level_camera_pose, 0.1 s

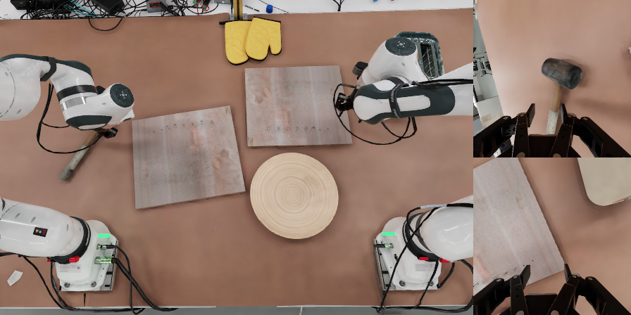R 368 926 498, 0 100 0, 93 0 -37, 66. L -556 952 469, -64 77 8, 74 64 -23, 52. Camera 1034, -3 93 35, 100 3 0
R592731375500600500593500463066 L361738367436577508574564477052

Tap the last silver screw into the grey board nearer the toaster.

R592731375500600500593500463067 L365721363436577505574563476062
